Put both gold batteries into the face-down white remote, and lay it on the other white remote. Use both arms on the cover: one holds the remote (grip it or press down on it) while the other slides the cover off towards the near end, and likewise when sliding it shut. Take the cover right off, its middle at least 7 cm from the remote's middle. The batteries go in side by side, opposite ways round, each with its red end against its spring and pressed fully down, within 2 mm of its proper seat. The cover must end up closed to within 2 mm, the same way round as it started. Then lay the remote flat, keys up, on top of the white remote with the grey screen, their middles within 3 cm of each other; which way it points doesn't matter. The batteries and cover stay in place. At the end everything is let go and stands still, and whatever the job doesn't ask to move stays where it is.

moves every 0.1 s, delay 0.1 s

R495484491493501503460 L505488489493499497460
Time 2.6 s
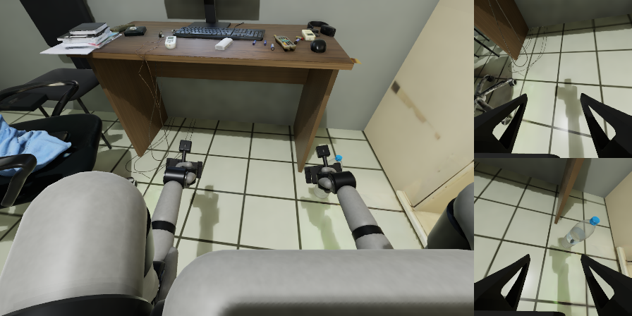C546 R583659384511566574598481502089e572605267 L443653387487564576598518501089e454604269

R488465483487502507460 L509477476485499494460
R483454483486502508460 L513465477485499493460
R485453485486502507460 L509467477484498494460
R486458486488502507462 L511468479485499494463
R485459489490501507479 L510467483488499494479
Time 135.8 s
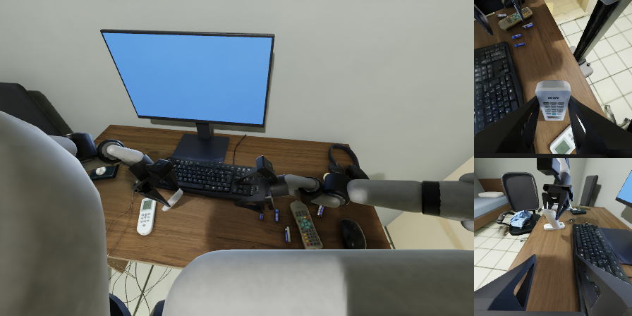C545 R499610330404526501501499600067e607553284 L456614326553578468448501415044e422521278

L487503501509513511490e499494496
L486502500509512510490
L478504498509510512490
L480501500510511511490
L482499501511511510490
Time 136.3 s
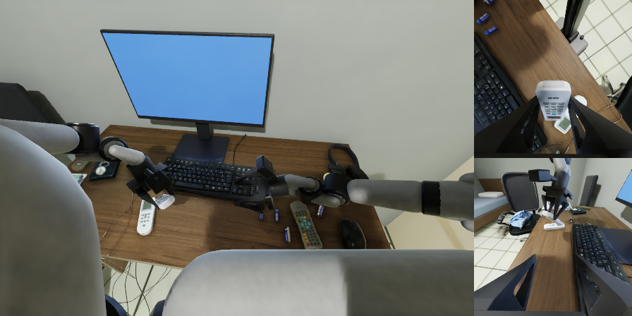C545 R499610330404526501501499600067e607553284 L449617326529591472429501430044e422517276

L482500500512511509490
L482501500512511509490
L482502500512511508490
L484502501513511507490
L483504500514511506490
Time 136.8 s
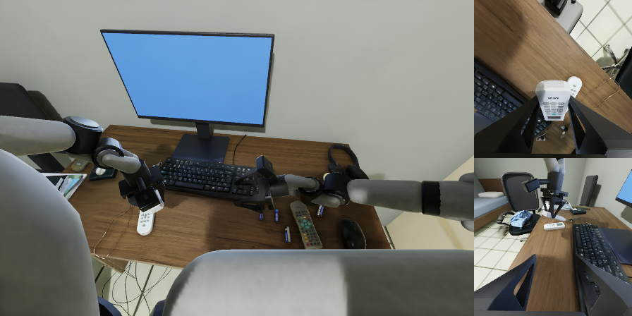C545 R499610330404526501501499600067e607553284 L441619325510599488415502448044e421513271

L483505500514511506490
L483505500514511506490
L485505500514511505490
L487505500512510504490
L488504499510508504490
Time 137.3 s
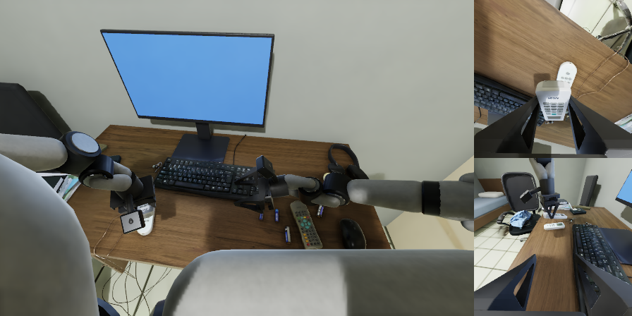C545 R499610330404526501501499600067e607553284 L434624325501599510405504468044e419511265

L491503499508506503490
L494502499505503502490
L494501500505503502490
L494502500506505502490
L493503498506505502490
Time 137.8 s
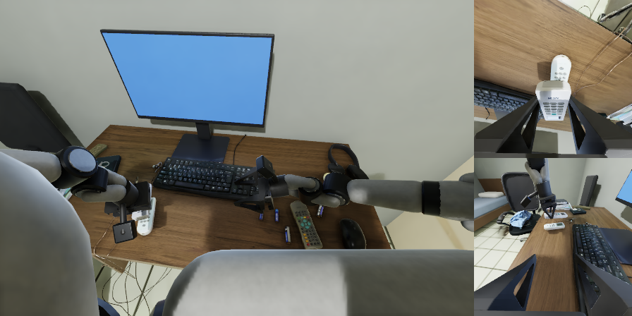C545 R499610330404526501501499600067e607553284 L430625325497598522403502478044e419511262

L492503499507505502490
L495502499505504501490
L498501498
hold
hold
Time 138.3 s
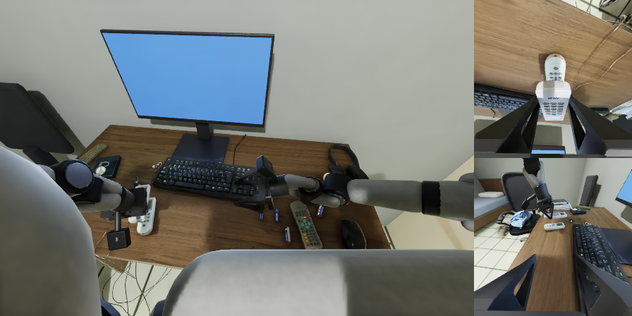C545 R499610330404526501501499600068e607553284 L428626325497596528401501483044e418511260

hold
hold
hold
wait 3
L499509499
L498517498
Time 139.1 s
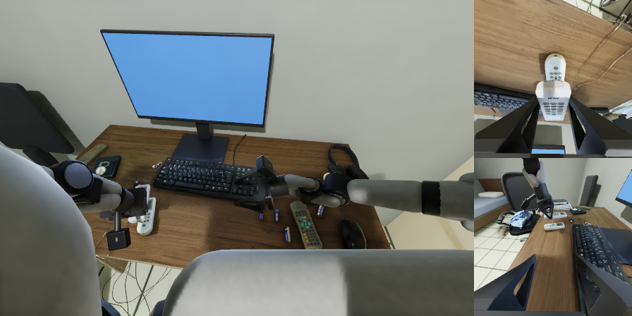C545 R499610330404526501501499600068e607553284 L428627325497596529402502483044e418511261

L499517497
L499515498
L501512499
L500511499
L500510499
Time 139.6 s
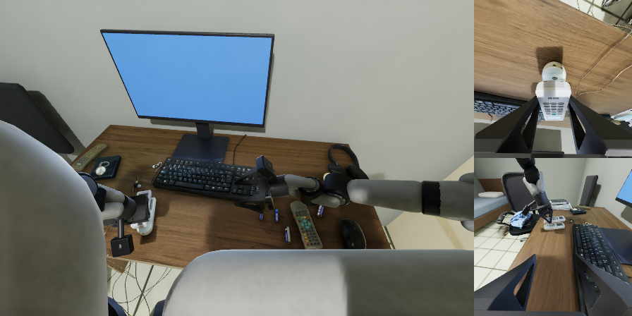C545 R499610330404526501501499600068e607553284 L428634323497596528402502482044e418514263

L499508500
L500508501
L500508502501500501490
L500508503
L500505502
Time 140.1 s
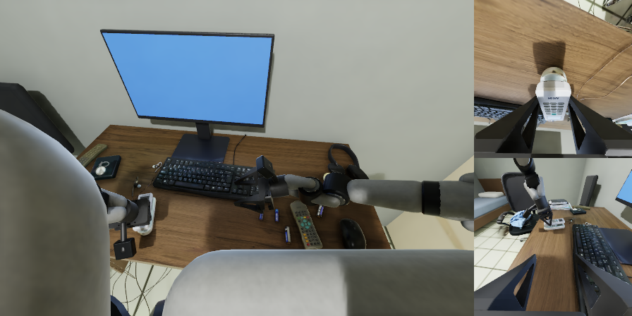C545 R499610330404526501501499600068e607553284 L428637324497596529402502482044e418516265

L499502501
hold
L499500502
L499500502
L499500502
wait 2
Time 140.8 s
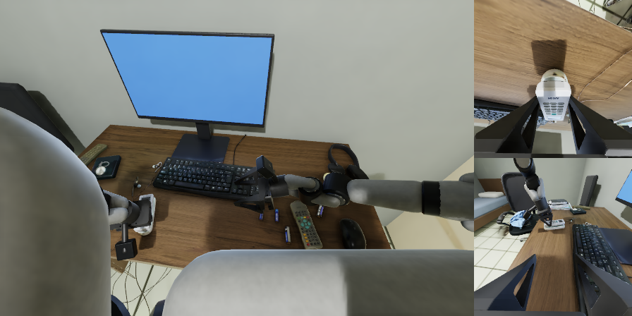C545 R499610330404526501501499600068e607553284 L428638324497596529402502482044e418517266

hold
hold
L499500500500500500525
L500500500500500500525
L500492499500500500518
L500484497
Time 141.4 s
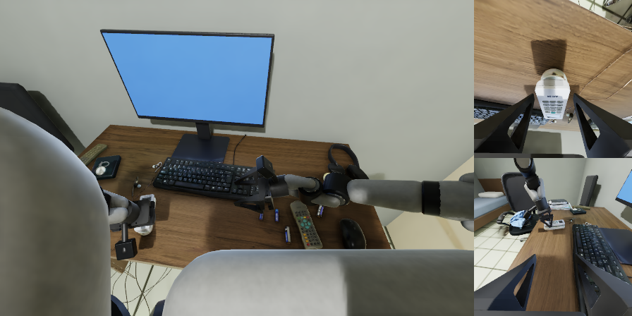C545 R499610330404526501501499600068e607553284 L428638324497596529402502483067e418516264

L501469498
L498460497
L497452501
L497448502
L499467501
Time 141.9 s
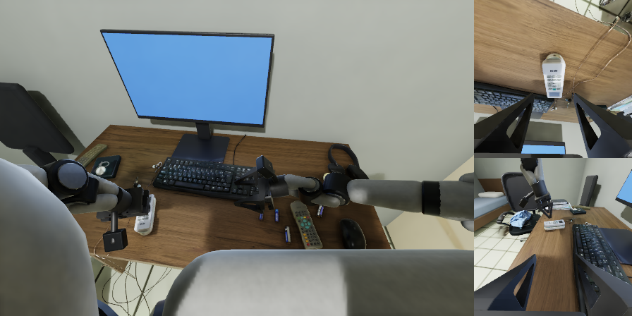C545 R499610330404526501501499600068e607553284 L428619323497596528401501484067e418508256

L499487502
L501500495
L502501495
L502501495
L501501495
L500501496
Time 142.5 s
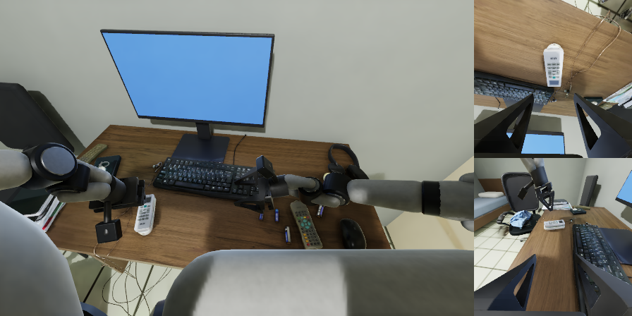C545 R499610330404526501501499600068e607553284 L428615325496595530401501483067e419505253

L500500497
hold
hold
hold
hold
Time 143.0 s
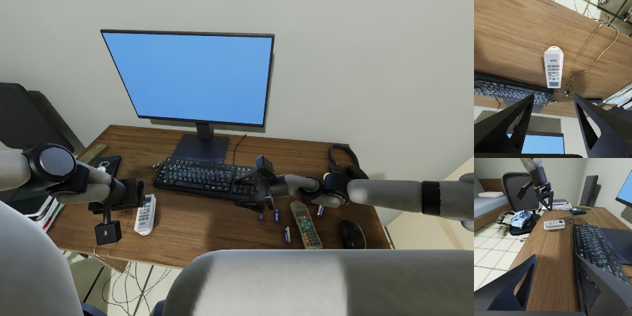C545 R499610330404526501501499600068e607553284 L428615324496595530401502483067e419505252

hold
hold
hold
hold
hold
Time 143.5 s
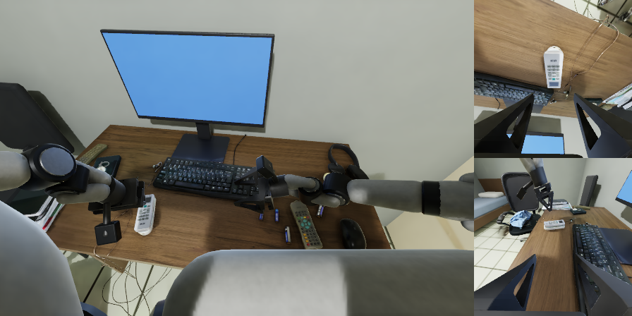C545 R499610330404526501501499600068e607553284 L428615324496595530401502483067e419505252

hold
hold
hold
hold
hold
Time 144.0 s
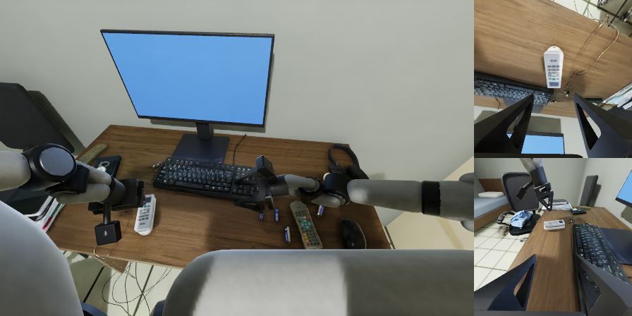C545 R499610330404526501501499600068e607553284 L428615324496595530401502483067e419505252

done
